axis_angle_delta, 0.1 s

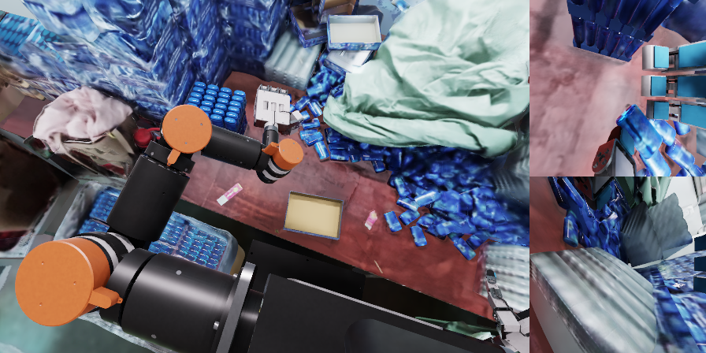R 279 -477 146, 79 1 -61, -32 86 -40, 142, tips -102 -34 149, -164 -200 127, -134 -219 125, -105 -237 123. L 578 271 60, -8 16 -98, 73 68 5, 19, tips -101 66 135, -95 109 132, -61 110 119, -33 120 109. Camera 85 158 939, 31 10 -95, 30 -95 0

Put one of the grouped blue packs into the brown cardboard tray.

right thumb: 0.0 0.0 0.0
left position: -0.2 -0.2 0.1; rotation: 0.27 0.54 -0.80 1.8; gripper: 1.8; thumb: 0.0 0.0 0.0; index: 0.0 0.0 0.0; middle: 0.0 0.0 0.0; ring: 0.0 0.0 0.0
